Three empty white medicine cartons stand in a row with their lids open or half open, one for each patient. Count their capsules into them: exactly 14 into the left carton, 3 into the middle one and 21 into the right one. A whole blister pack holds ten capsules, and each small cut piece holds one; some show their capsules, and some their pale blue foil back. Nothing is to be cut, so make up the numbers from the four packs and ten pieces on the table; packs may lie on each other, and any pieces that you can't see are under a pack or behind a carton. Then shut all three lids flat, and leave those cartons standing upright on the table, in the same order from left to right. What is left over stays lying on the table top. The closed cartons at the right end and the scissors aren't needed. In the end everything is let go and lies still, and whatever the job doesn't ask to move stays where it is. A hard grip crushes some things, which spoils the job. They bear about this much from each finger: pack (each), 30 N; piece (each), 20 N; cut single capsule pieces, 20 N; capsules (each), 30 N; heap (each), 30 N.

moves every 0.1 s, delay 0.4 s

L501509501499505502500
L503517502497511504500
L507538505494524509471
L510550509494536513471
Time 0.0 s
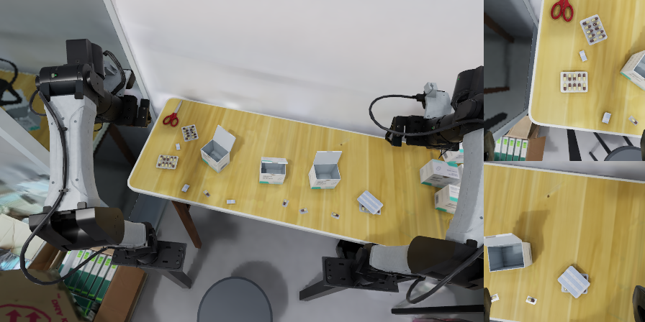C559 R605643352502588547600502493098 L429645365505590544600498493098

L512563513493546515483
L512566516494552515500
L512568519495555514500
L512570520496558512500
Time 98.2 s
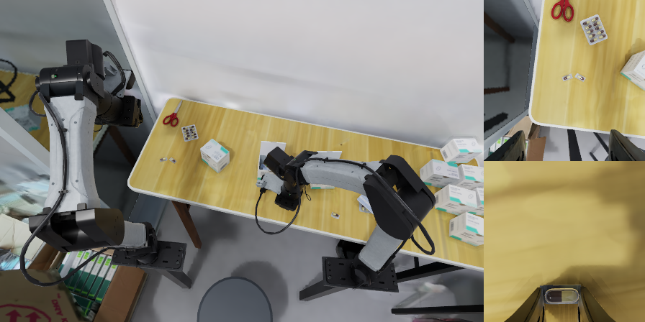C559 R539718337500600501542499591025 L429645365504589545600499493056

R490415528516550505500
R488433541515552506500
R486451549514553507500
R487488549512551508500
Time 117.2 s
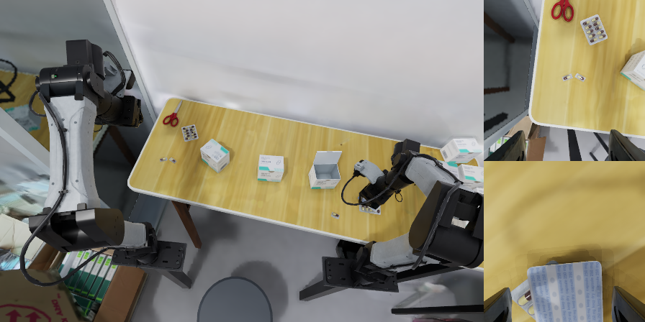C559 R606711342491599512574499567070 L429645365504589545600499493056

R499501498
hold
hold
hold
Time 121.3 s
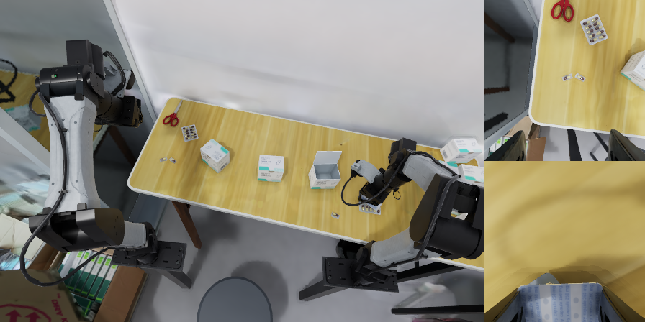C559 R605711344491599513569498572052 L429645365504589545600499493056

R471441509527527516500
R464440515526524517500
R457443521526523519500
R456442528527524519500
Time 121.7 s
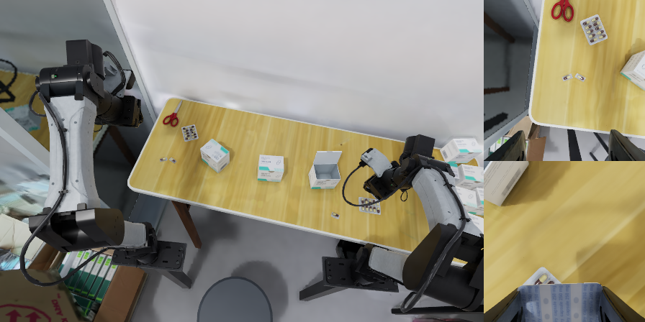C559 R602690347494590543582480554052 L429645365504589545600499493056

R457456535530526519500
R460468539534528521500
R472496536533528521500
R483518532531527521500
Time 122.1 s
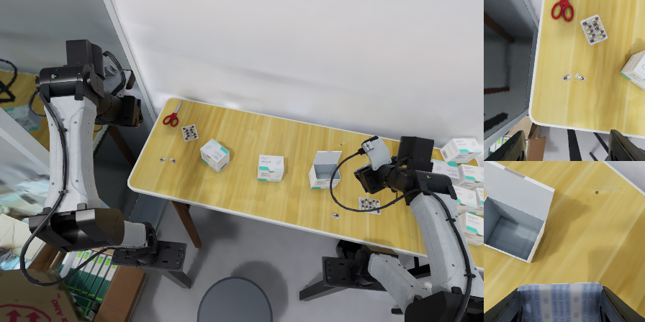C559 R586676349488577563591483538052 L429645365504589545600499493056

R497514528527524518500
R502500526526519516500
R505478524524515513500
R505471519520511510500
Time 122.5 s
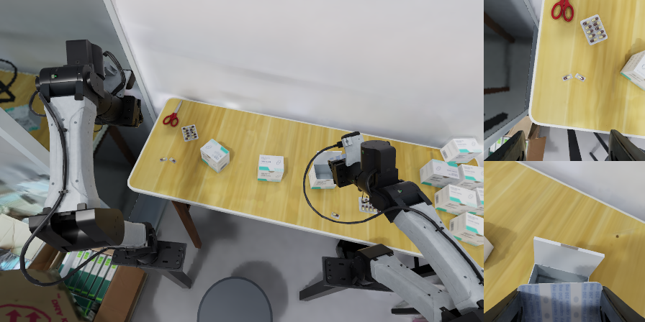C559 R570680355489562578597490522052 L429645365504589545600499493056

R504473514516508507500
R505480510512506505500
R505485507509505504500
R505488505508505503500
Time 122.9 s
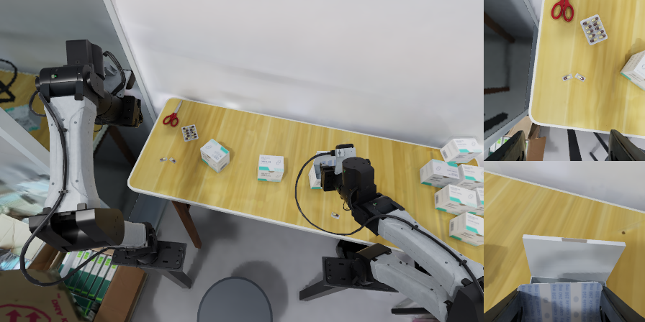C559 R570685359493551586599496510052 L429645365504589545600499493056

R505490504507505503500
R504491503505503502500
R501492503504502502500
R500494502
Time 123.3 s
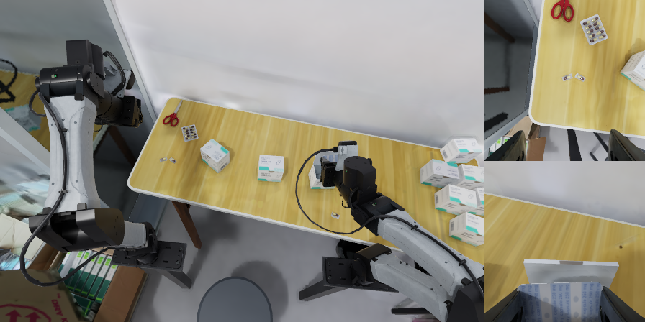C559 R570683361494546589600498507052 L429645365504589545600499493056

R500497501
hold
hold
hold
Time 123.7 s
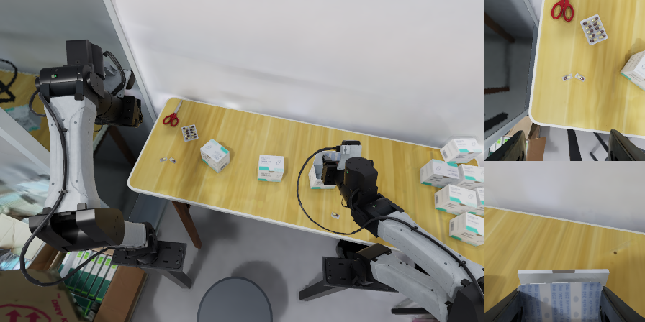C559 R571680362497541591600499504052 L429645365504589545600499493056

R499505500
R500509501
R500519501
R500528502
R500533501
R500530501
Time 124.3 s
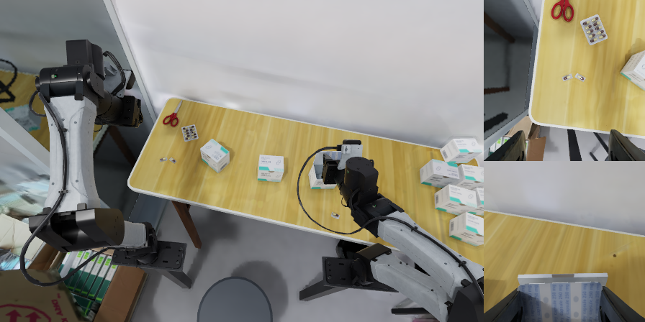C559 R571680362497541591600500504052 L429645365504589545600499493056

R499523502
R498518503504500502500
R498509504504500502500
R498504504504500502500
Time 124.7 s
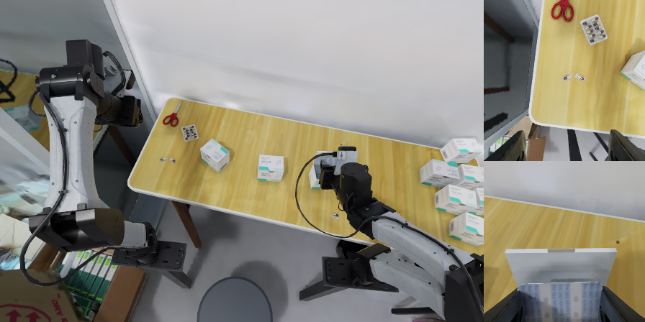C559 R572692361498545590600498504052 L429645365504589545600499493056

R498497504504500502500
R499498502
hold
R500503499
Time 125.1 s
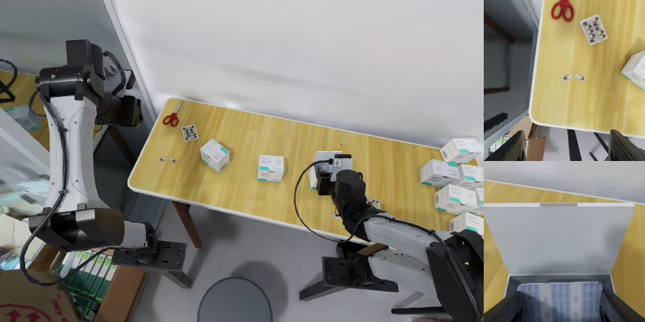C559 R572698361497544590600498504052 L429645365504589545600499493056

R500499499499500499514
R500495499499500499507
R501486499497501502500
R501477500494502505500
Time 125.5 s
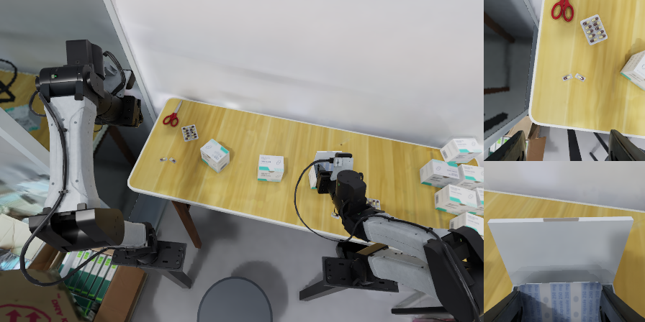C559 R571696362497541591600500504052 L429645365504589545600499493056

R502476500487507514500
R503484498479512521500
R507499492470517527500
R510510486463521531500
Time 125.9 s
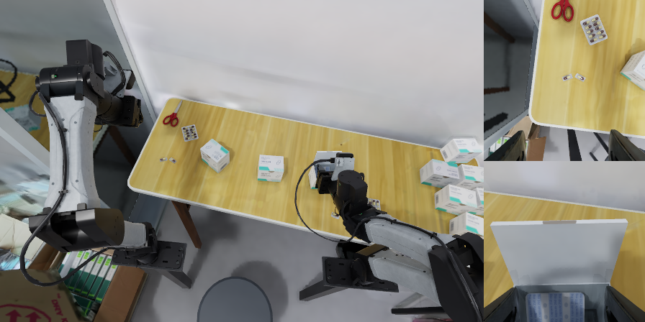C559 R571692362497541591600502503060 L429645365504589545600499493056

R516513480461525532504
R520513475459528533500
R530512467460531531500
R536511461460534530500
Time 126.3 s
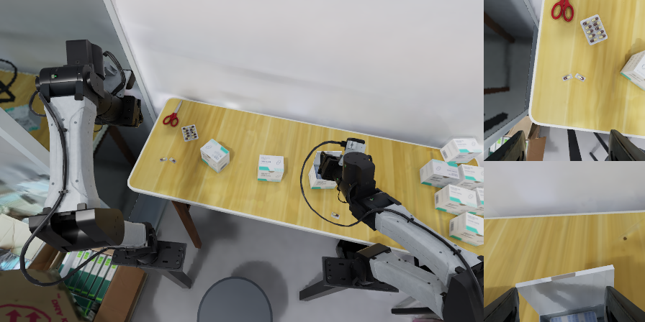C559 R572682364498552585596526487060 L429645365504589545600499493056

R545514453460536527500
R549517449461536526500
R552527445462536523500
R551533444464536521500
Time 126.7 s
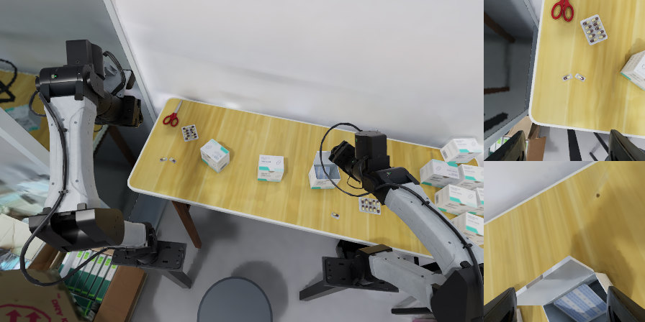C559 R582680361501575566574544449063 L429645365504589545600499493056

R543545448467534517500
R537551455470533514500
R525558465475529511500
R518565470477526508500
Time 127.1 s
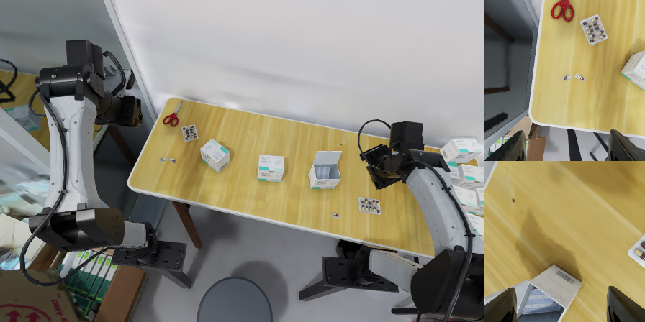C559 R603686349505593538534534412063 L429645365504589545600499493056

R510554478482520505500
R508539487488516502500
R505519493494510500500
R503509492495506500500
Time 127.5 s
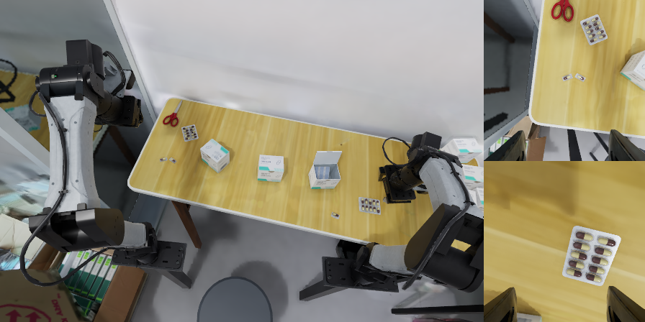C559 R614704339501599511499511401063 L429645365504589545600499493056

R500505489495503501500
R499505487494502501500
R498505486493502502500
R498505485493501502500
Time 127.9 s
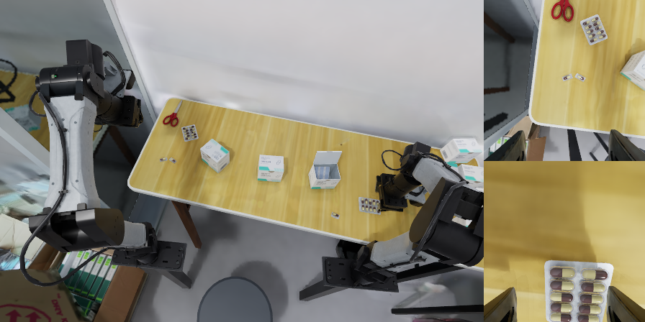C559 R616712339502600506488506401063 L429645365504589545600499493056

R497504486493501502500
R497503488494501502500
R497502492496500502500
R498501495
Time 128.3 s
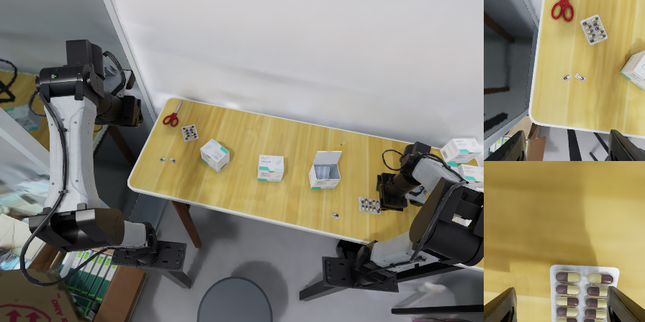C559 R616713339502600506486506401063 L429645365504589545600499493056

R499500498
hold
hold
hold
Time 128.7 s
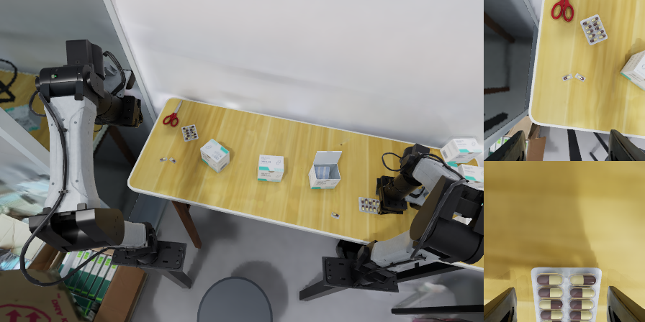C559 R616713336500600501486501401063 L429645365504589545600499493056

hold
R500504501501501499500
R501508500501501498500
R501512501
R503512503502501497500
R504509506502501498500
R504506506502501498500
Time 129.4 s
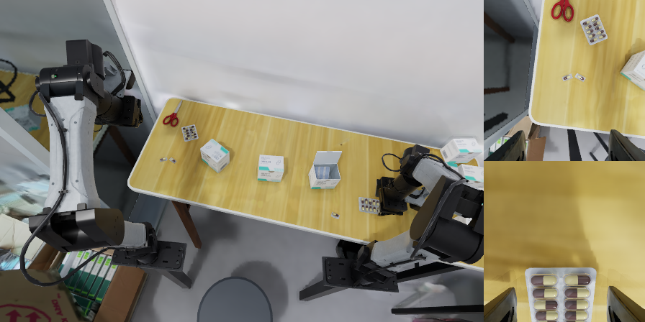C559 R615714335500600500485500401063 L429645365504589545600499493056

R504504506502501498495
R504504506502501498495
R504504505502501498494
R503504503501501498494
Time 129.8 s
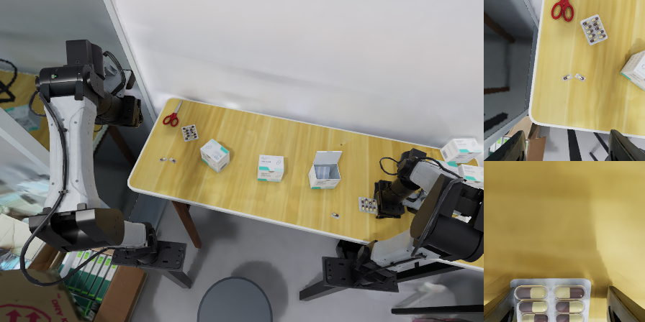C559 R615717334500600499485499401063 L429645365504589545600499493056

R502504503501501498494
R502504502500501499494
R502503500
R501503499
